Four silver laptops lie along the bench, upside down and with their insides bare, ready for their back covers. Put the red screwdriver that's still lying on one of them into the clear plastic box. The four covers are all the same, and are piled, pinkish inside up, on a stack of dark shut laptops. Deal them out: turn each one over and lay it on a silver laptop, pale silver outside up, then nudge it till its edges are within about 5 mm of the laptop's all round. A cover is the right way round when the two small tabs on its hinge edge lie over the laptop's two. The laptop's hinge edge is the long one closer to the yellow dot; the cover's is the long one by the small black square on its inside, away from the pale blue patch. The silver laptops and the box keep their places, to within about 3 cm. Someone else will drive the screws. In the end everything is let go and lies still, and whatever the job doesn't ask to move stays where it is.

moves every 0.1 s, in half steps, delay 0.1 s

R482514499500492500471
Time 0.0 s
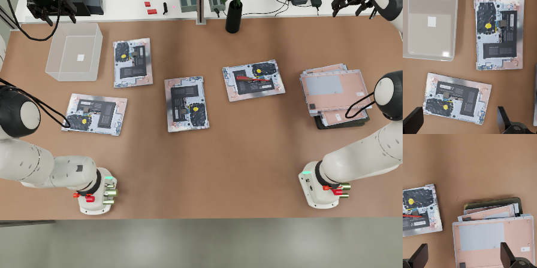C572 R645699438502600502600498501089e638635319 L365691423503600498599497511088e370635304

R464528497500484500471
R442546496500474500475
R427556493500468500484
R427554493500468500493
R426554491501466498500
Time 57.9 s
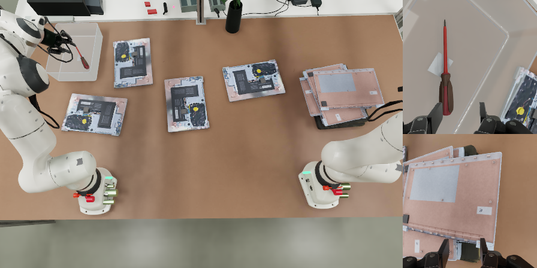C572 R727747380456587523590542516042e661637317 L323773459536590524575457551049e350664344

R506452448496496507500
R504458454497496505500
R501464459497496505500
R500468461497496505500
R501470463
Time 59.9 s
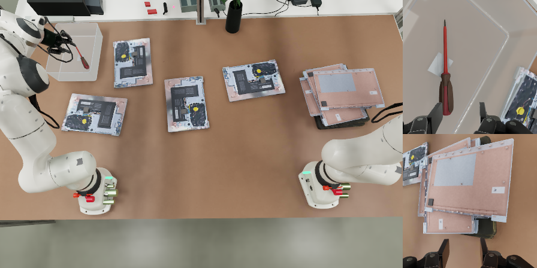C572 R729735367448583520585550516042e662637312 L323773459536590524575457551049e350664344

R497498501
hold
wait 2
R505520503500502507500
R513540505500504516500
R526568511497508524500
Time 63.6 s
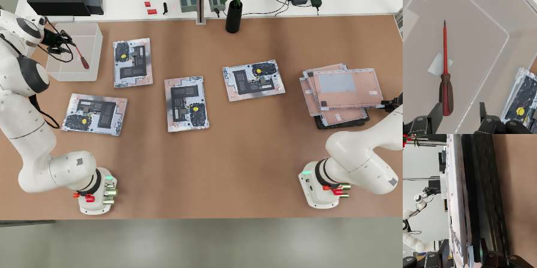C572 R724782378405525518524597494042e705698337 L323774459536590524575457551049e350664344

R492508502504508498500
R496508500502508497500
R497508501502506497500
R497510501501506498500
R497510501501506498500
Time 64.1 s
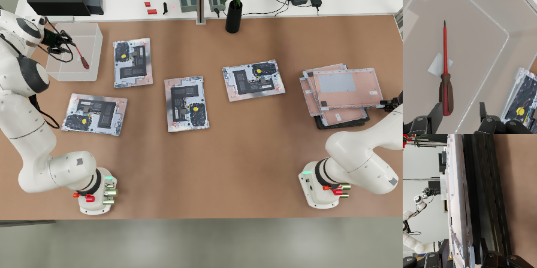C572 R723781379405525519524597494042e704696337 L323774459536590524575457551049e350664344

R497510501501506498500
R497510501501506498500
R497510501501506498500
R497510501501506498500
R497508501503506499500
R498504503
R499500506
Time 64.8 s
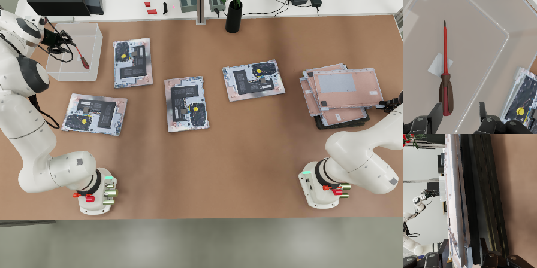C572 R723783378405526520525597493042e704695337 L323774459536590524575457551049e350664344

R500500507
R500500507
R500500507
R500500507
R500500507
R500500507
R500498507
R500498507
R500498507
R500498507
R500500507
R500500507
R500500504
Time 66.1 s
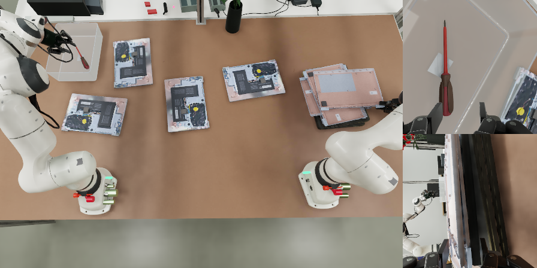C572 R723783378406526521525597494042e704695337 L323774459536590524575457551049e350664344

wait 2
R502498504
R502498504
R502498504500500500460
R502498501500500500460
R502498501500500500461
R502500501500500500471
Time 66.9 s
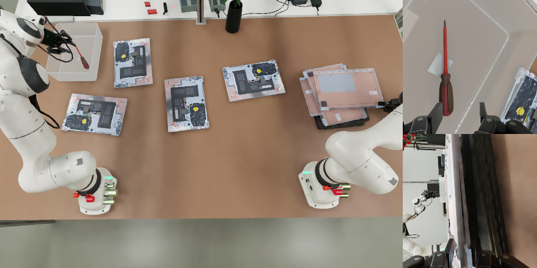C572 R723783379406526521525597494025e704695337 L323774459536590524575457551049e350664344

R502500501500500500480
R502500501500500500490
R502500501500500500491
R502500501500502500491
R502500501500502500491
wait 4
R502484501501500510491
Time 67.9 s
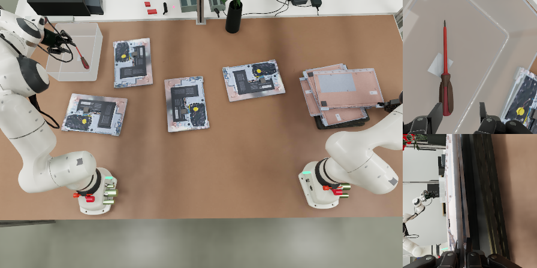C572 R723783379406526521525597495009e704694337 L323774459536590524575457551049e350664344

R502466501503500518491
R504442500507500532491
R508422498507500544492
R514406497507498544492
R517402491507496544492
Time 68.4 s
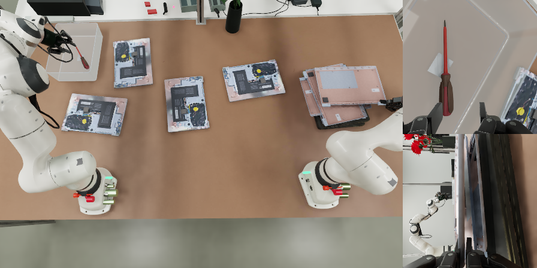C572 R722775380404514524514599498009e706695335 L323774459536590524575457551049e350664344

R513398489498494520492
R510394492487490499492
R498380496478488478492
R484360495469486465492
R465344496467486457492
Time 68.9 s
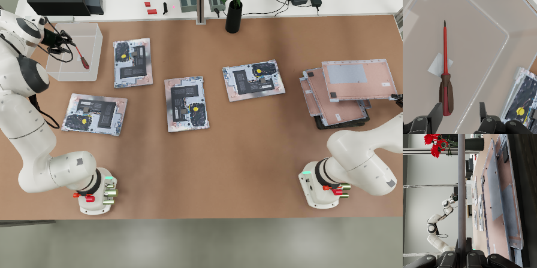C572 R725759380403510523510599496009e706690331 L323774459536590524575457551049e350664344

R452338499465488453492
R440338499467488454492
R431342498468488455492
R425352497470488456492
R420360497471488455492
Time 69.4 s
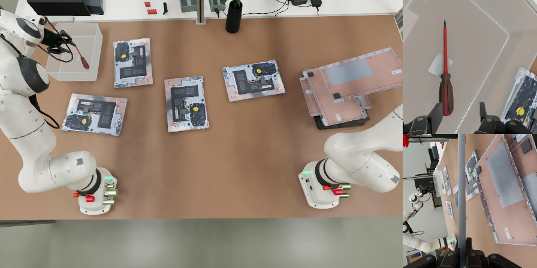C572 R718728383411544508542588480009e685660332 L323774459536590524575457551049e350664344

R414368500472486453492
R410372502474484454492
R402380504477480453492
R399388505478476454492
R395402507481472454492
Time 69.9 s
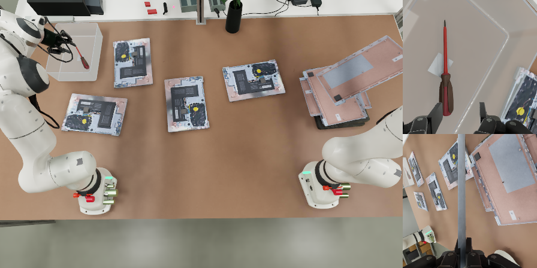C572 R703706385425566493566572477009e667643324 L323774459536590524575457551049e350664344

R392412510483470455492
R412436508488474462492
R435458503490482471492
R462476498492488479492
R481488493493492484492
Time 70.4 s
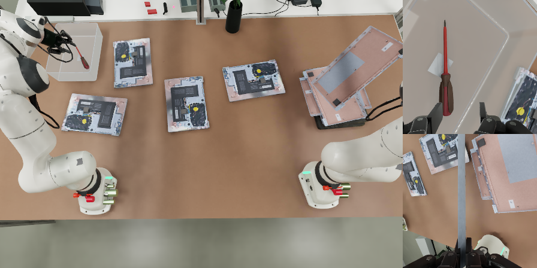C572 R684691389445580477584554487009e654635316 L323774459536590524575457551049e350664344

R490492494494496487492
R491490495493496489492
R492488498493496489492
R492486498493496489492
R492486498494496487492
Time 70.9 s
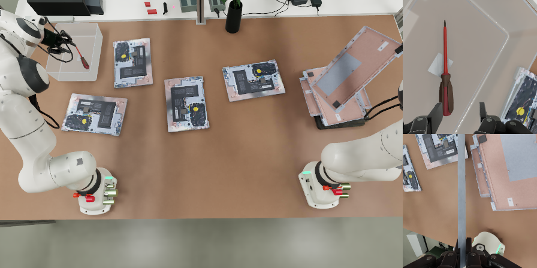C572 R680690389450582473586550491009e652634314 L323774459536590524575457551049e350664344

R492486498496498488492
R498486496495500490492
R504490498495502492492
R508492495495502492492
R509494496495502492492
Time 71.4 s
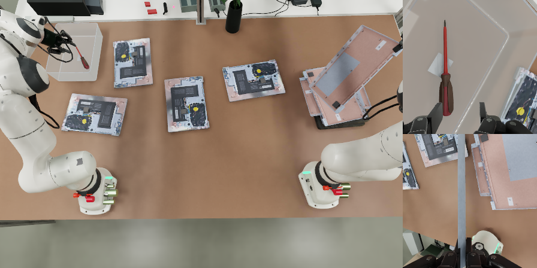C572 R677689389452583472588548493009e651634313 L323774459536590524575457551049e350664344

R509496496495502492492
R509496496495502492492
R509494496495502492492
R509494496495502492492
R509494496495502492492
R509494496494502494492
R509494496494502494492
R507494497496502495492
R505494499496502495492
R505494499496502495492
R505494499496502495492
R505494499496502495492
R505494499496500495492
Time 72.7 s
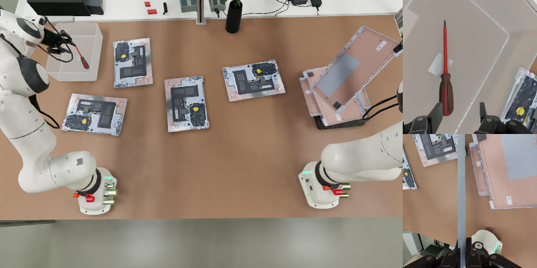C572 R678689389453584471588547492009e651634313 L323774459536590524575457551049e350664344

R505494499
R505494499
R505494499
R507494500
R504492500
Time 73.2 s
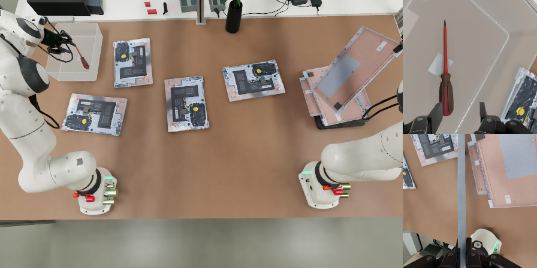C572 R678689388454584471589545492009e651634313 L323774459536590524575457551049e350664344

R503494502
R502494501
R503496499
R503496499
R475486503497492493492
R448476509498482487492
R428468511499474483492
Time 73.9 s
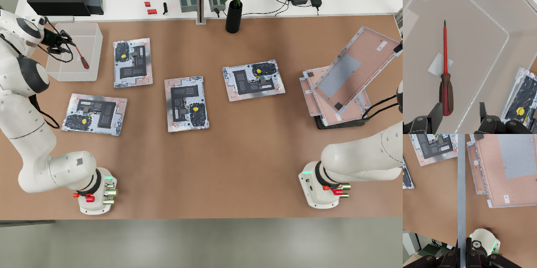C572 R676688389457585469590543494009e650634312 L323774459536590524575457551049e350664344

R414464511501468479492
R410466509501466479492
R421470507500470481492
R421476507500468484492
R421480507502468485492
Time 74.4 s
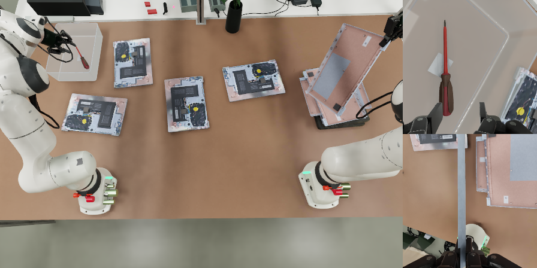C572 R661683391473589463594533513009e645633310 L323774459536590524575457551049e350664344

R429482506501470487492
R424484506502466485492
R421484507504464486492
R429486506503468488492
R426488507504464489492
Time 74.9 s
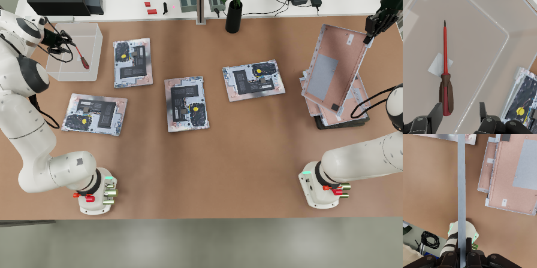C572 R645680392490592461591524533009e641632308 L323774459536590524575457551049e350664344

R424488506506462490492
R433490507505466491492
R429492509507462492492
R428492508507460492492
R437494509506462494492
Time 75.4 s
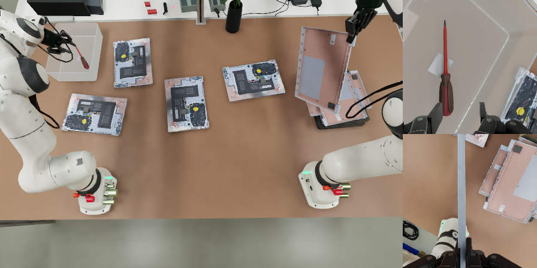C572 R629678392504593463584517552009e637632307 L323774459536590524575457551049e350664344

R430494507507458492492
R426494507507456492492
R434494509506460494492
R429494506508460495492
R426494507508458495492
